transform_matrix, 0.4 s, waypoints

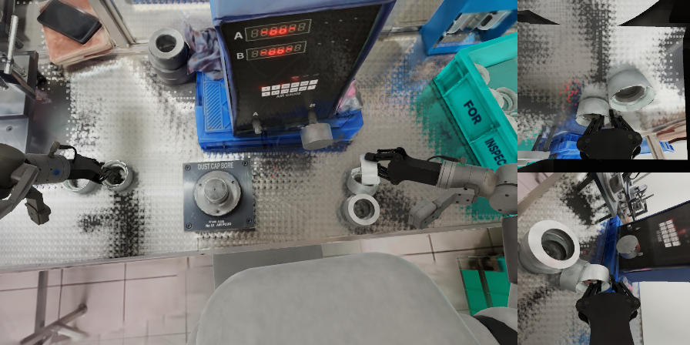R 315 -231 88, 45 79 -43, 51 17 84, 19. L 390 388 26, 27 -24 -93, 67 74 0, 12. Camera 131 43 756, 27 -3 -96, -12 -99 0
right matrix: -0.734 0.512 0.446 0.315 0.595 0.168 0.786 -0.231 0.328 0.842 -0.428 0.088; gripper: 0.019
left matrix: -0.689 0.675 0.266 0.390 0.629 0.738 -0.244 0.388 -0.360 -0.001 -0.933 0.026; gripper: 0.012

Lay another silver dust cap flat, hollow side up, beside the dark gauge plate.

right matrix: -0.742 0.506 0.439 0.316 0.588 0.180 0.788 -0.230 0.320 0.844 -0.431 0.088; gripper: 0.000
left matrix: -0.693 0.671 0.264 0.390 0.626 0.741 -0.241 0.390 -0.358 -0.002 -0.934 0.025; gripper: 0.023
